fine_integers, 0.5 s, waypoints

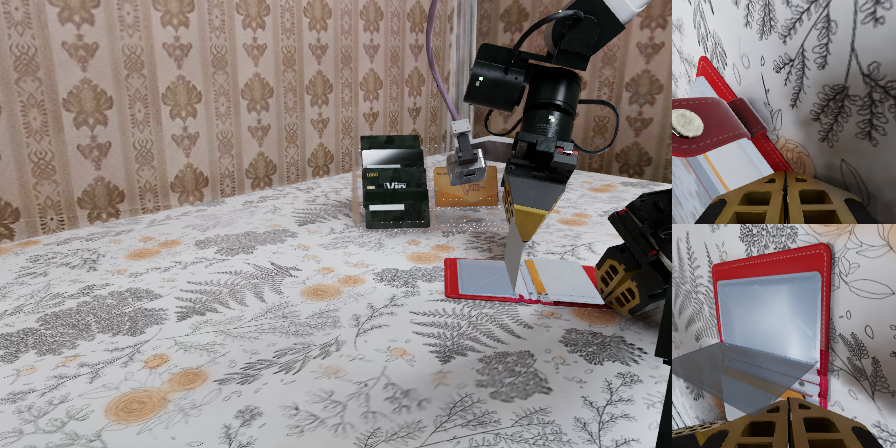R 271 -8 42, -18 58 -79, 46 -67 -59, 0. L 156 27 13, 61 -18 -77, -74 22 -63, 0. Camera -8 536 228, 69 -65 -30, -69 -73 0
27056,-827,4165,-23973,-6675,256,0,15642,2656,1295,-15773,21045,-7483,0

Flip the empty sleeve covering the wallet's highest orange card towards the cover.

30236,2458,2739,-23306,-6533,711,0,15350,3139,614,-15739,21197,-7072,0
